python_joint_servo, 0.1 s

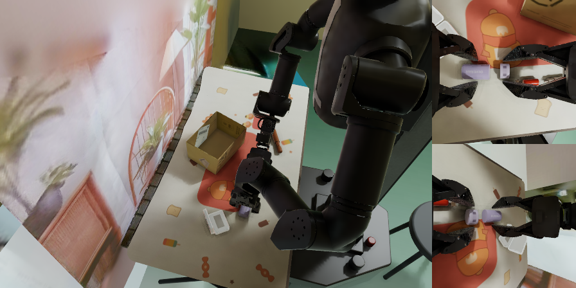R joints -38 -18 114 -60 -37 -20 3, 217 124 16, 7 83 -55, 100 -8 0, 48. L joints -8 50 -60 -108 -23 42 -46, 222 200 17, -2 -18 -98, -100 8 1, 48. Camera 184 748 1093, 16 -59 -79, -97 -25 0
right.servo_j([-0.663, -0.308, 1.987, -1.051, -0.651, -0.342, 0.055])
right.gripper.move(0.048)
left.servo_j([-0.137, 0.876, -1.052, -1.893, -0.404, 0.731, -0.810])
left.gripper.move(0.048)

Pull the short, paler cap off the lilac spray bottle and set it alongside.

right.gripper.move(0.050)
left.servo_j([-0.136, 0.876, -1.056, -1.897, -0.411, 0.742, -0.813])
left.gripper.move(0.050)
